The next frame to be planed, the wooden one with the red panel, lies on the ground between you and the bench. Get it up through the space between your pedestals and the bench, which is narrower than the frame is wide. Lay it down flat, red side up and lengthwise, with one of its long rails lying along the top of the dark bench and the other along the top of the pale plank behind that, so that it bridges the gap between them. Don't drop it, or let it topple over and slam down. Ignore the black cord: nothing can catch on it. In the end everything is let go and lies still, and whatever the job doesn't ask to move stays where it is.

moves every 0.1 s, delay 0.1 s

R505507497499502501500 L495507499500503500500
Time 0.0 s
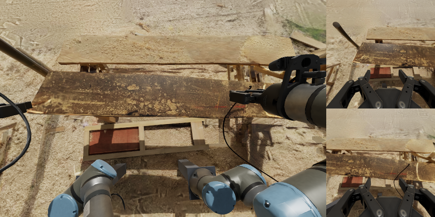C576 R568603291496589546600500508087 L389606280499589545600498506088

R510514494498504502500 L490514497500505500500
R518527489495508504500 L481527495500510500500
R523534486494510505500 L476534493501512500500
R530546481492513506500 L468546491501516499500
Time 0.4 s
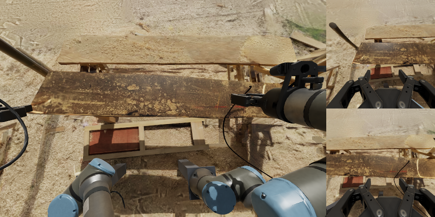C576 R574611288496591541600505499087 L383614278503589546600499495088

R534552479492514507500 L464552489501518499500
R537556477490516508500 L461557488500520499500
R537556478490516508500 L461557488500520500500
R537557478490516508500 L462557489501520500500
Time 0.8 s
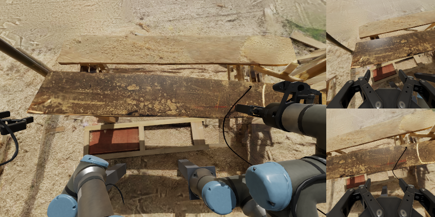C576 R587630280494595532597513479087 L370633274515589544596498472088

R536558479491516508500 L462557489501520500500
R535558479490517509500 L463557488501520499500
R534559480490517509500 L463558487500520499500
R534560480490517509500 L464559486501520499500
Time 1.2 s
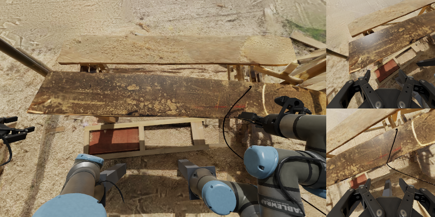C576 R600651272490597521589519458087 L356654270526588540586498449088

R533560480490516508500 L465559487501520500500
R532561481489517508500 L466559486501520500500
R531561482489517509500 L467560487500519500500
R529563483489518509500 L468561486501519500500
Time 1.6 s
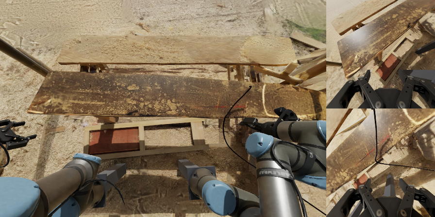C576 R612673266483598511575520437087 L344676265536588532570498429088

R528563483490517509500 L468561487501519500500
R526564484489517508500 L469561488501519500500
R526564485490517509500 L470562489500518499500
R524565486490517509500 L473564490500517500500
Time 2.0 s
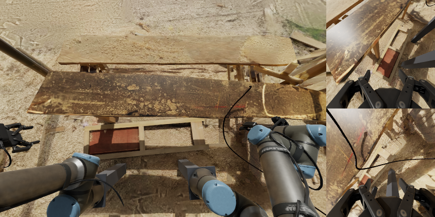C576 R621696260474597503558518420087 L333698261543587524551498414088

R523565487491517508500 L474565491501516500500
R521566487490516508500 L477566494501515500500
R520566488491515507500 L478566496501515499500
R518567488492514507500 L481567498500513500500
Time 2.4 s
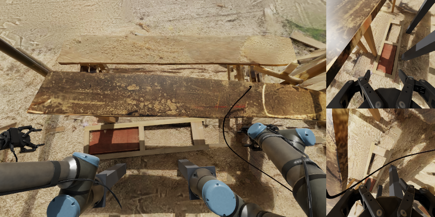C576 R629720255464593498538513409087 L324722258547587516533499406088

R516568488492513506500 L483568500500513500500
R513569489493512506500 L488569504500510500500
R512569490493511506500 L490569507500510500500
R509569489495509505500 L493569510501507500500
